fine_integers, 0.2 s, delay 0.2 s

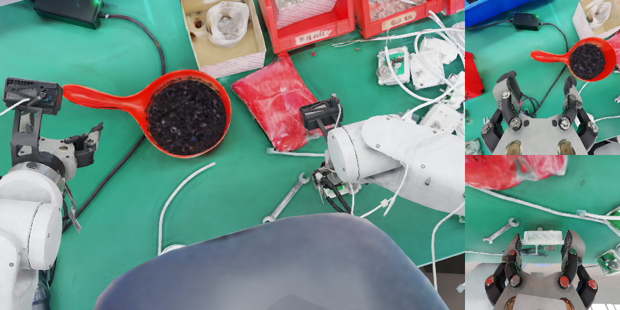R 268 -243 27, 0 0 -100, 0 -100 0, 83. L 445 168 206, 66 -22 -72, -37 -93 -7, 87. Camera 176 -13 1042, 18 -5 -98, -29 -96 0
26750,-24295,2744,31391,53,-43,8311,44538,16782,20553,27753,-5780,11484,8655

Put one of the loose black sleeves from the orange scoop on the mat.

26686,-24316,3981,31384,78,-35,8396,44611,11225,19427,27810,-8674,9661,5873
